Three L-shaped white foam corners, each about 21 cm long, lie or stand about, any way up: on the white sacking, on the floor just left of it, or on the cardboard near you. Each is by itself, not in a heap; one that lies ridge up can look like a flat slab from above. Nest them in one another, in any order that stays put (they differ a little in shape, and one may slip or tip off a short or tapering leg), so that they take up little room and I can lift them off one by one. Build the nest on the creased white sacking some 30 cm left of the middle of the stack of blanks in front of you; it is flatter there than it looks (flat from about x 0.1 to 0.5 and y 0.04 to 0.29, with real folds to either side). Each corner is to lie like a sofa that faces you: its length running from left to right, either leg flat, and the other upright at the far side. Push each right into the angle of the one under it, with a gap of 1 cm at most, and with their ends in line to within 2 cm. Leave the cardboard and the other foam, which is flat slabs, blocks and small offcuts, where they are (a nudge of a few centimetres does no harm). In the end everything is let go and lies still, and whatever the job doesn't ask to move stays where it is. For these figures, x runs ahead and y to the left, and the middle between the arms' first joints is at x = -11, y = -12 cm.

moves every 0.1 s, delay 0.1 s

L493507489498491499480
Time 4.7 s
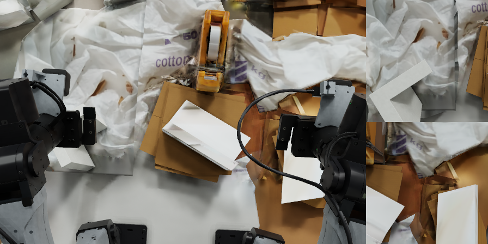C579 R559666283503586550600500494098 L444668287502589546600500496098

L485514478496482497480
L479519465496472496472
L475518458497465496481
L478516459498465497492
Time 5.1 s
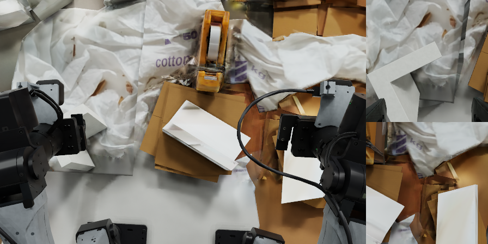C579 R559666283503586550600500494098 L440674280499592540599496512064

L480516464499467497500
L487510477499477498500
L492504488500486500500
L495499495501492500500
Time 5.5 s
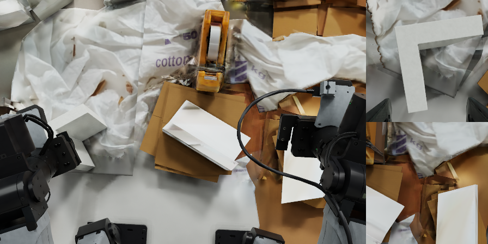C579 R559666283503586550600500494098 L435680271491593536592495538060

L496499495501495501500
L497498496501496501500
L497498496501497501500
L497498497501497501500
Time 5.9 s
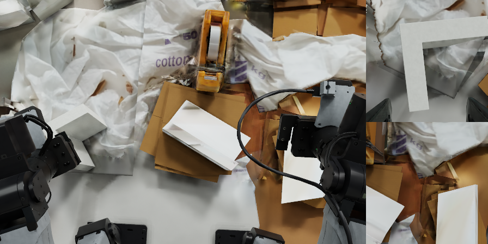C579 R559666283503586550600500494098 L435680270489593535591495542060

L498498498
hold
hold
hold
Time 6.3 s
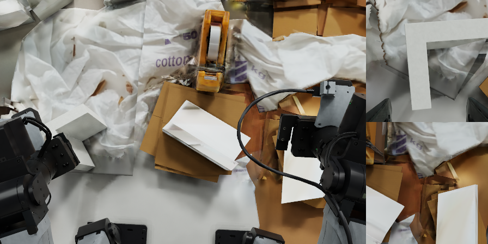C579 R559666283503586550600500494098 L434679270488593536590495544060

hold
L501512496494499498500
L501524492487497497500
L501537490482496497500
L500543492480496497500
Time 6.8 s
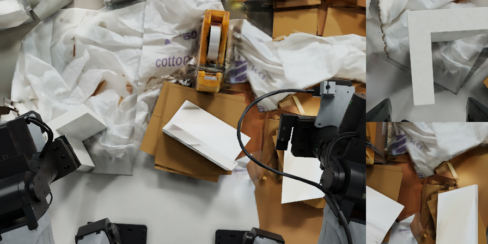C579 R559666283503586550600500494098 L434683268489595528589497546060

L498543496485497498500
L497540502492499500500
L497534506
L498529505
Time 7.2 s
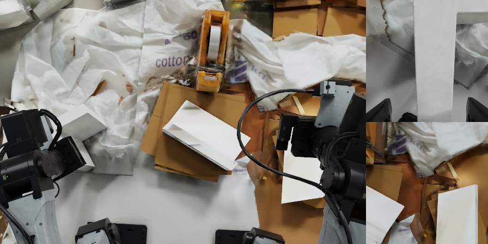C579 R559666283503586550600500494098 L433697266489598514587503550060

L499523503
L499519503
L500511502
L501505502
